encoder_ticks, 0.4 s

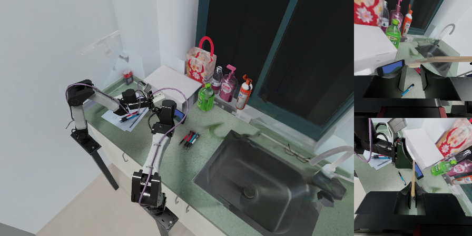R joints 29 76 69 -17 -21 -27, 336 -68 472, 57 73 -38, 82 -49 29, 7. L joints -30 102 46 59 9 -25, 415 24 382, 78 -63 5, -59 -70 41, 40. Camera -149 -566 1312, 46 40 -79, 65 -76 0
2382,2912,2830,1858,1812,1736,7,1708,3207,2573,2714,2153,1768,40

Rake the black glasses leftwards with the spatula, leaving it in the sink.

2382,2909,2827,1868,1812,1735,0,1705,3208,2574,2712,2152,1775,59
